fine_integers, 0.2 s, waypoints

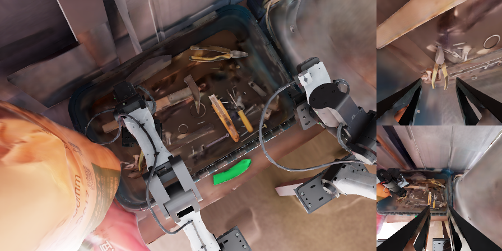R 248 -150 1171, 70 0 -71, 0 -100 0, 34. L 377 195 792, -20 12 -97, -49 -87 0, 64. Camera 164 174 2222, 13 -8 -99, -52 -85 0
24801,-15019,117064,-29086,33,-11865,3444,37699,19494,79192,-29584,7806,3514,6376

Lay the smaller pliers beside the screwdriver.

24807,-15016,117075,-29083,30,-11868,3482,37543,19500,78801,-29577,7817,3593,6458
